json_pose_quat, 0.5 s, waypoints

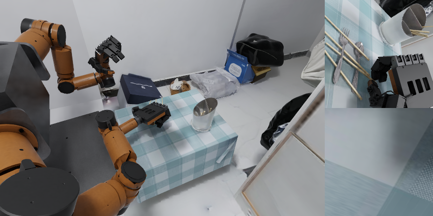R 482 -39 8, 14 -8 -99, -95 28 -15, 9, tips -95 -83 140, -82 -94 137, -53 -103 135, -37 -90 43, -19 -109 35. L 340 167 305, 29 -82 -50, 59 -26 77, 84, tips -95 67 155, -127 154 153, -103 174 151, -37 90 43, -19 109 35. Camera 223 -673 794, 30 65 -70, 91 -42 0
{"right": {"position": [0.482, -0.039, 0.008], "rotation": [0.031, -0.595, 0.800, -0.072], "gripper": 0.009, "thumb": [-0.095, -0.083, 0.140], "index": [-0.082, -0.094, 0.137], "middle": [-0.053, -0.103, 0.135], "ring": [-0.037, -0.090, 0.043], "little": [-0.019, -0.109, 0.035]}, "left": {"position": [0.340, 0.167, 0.305], "rotation": [0.498, 0.793, 0.348, -0.037], "gripper": 0.084, "thumb": [-0.095, 0.067, 0.155], "index": [-0.127, 0.154, 0.153], "middle": [-0.103, 0.174, 0.151], "ring": [-0.037, 0.090, 0.043], "little": [-0.019, 0.109, 0.035]}}

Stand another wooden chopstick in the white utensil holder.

{"right": {"position": [0.463, -0.095, 0.015], "gripper": 0.008, "thumb": [-0.095, -0.082, 0.140], "index": [-0.082, -0.093, 0.137]}, "left": {"position": [0.340, 0.167, 0.306], "rotation": [0.499, 0.793, 0.347, -0.036], "thumb": [-0.095, 0.068, 0.154], "index": [-0.127, 0.154, 0.152], "middle": [-0.104, 0.175, 0.151]}}
